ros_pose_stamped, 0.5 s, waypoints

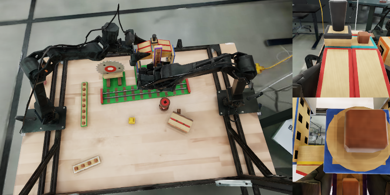R 179 -91 189, 87 4 -50, -5 100 0, 31. L 256 -51 201, 3 -97 -25, -100 -4 0, 63. Camera -261 -15 890, 36 -2 -93, -9 -100 -2
right_pose: {position: {x: 0.1791, y: -0.0908, z: 0.1895}, orientation: {x: -0.021, y: 0.865, z: 0.011, w: 0.501}}
right_gripper: {position: 0.0313}
left_pose: {position: {x: 0.2563, y: -0.0513, z: 0.2014}, orientation: {x: 0.568, y: -0.547, z: 0.441, w: 0.427}}
left_gripper: {position: 0.0629}

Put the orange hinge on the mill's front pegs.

right_pose: {position: {x: 0.1807, y: -0.0908, z: 0.1899}, orientation: {x: -0.021, y: 0.866, z: 0.012, w: 0.500}}
right_gripper: {position: 0.0000}
left_gripper: {position: 0.0228}
